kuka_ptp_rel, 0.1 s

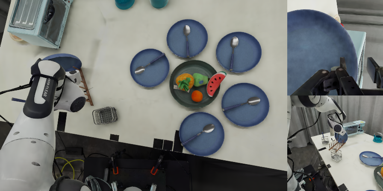R joints 10 26 17 -107 132 153 -64, 683 374 220, 61 72 -33, 18 28 94, 37. Camera 421 -205 926, 13 15 -98, -2 -99 -15

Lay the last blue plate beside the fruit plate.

PTP_REL {A1 0.08, A2 0.01, A3 -0.01, A4 0.11, A5 0.00, A6 0.26, A7 -0.18}
GRIP(19.6)
